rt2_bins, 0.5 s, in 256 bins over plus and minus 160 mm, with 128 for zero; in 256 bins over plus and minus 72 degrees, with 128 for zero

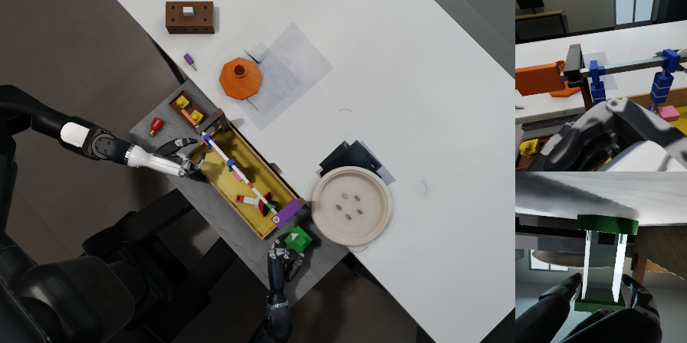R 470 -193 6, 97 16 -18, -18 98 -10, 47, tips -15 77 179, -17 142 189, -23 87 125, -40 84 125, -57 84 116. L 417 154 101, 94 0 -34, -4 -99 -10, 30, tips 21 95 170, 22 150 175, 26 104 118, 46 107 114, 62 108 107. Camera 437 -63 1102, 6 8 -100, 80 -61 0

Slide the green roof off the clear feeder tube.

0 128 128 127 128 129 128 255 129 130 128 128 125 128 128 128 128 128 128 128 128 128 128 128 128 128 128 128 128 158 128 128 128 128 128 128 128 128 128 128 128 128 128 128 128
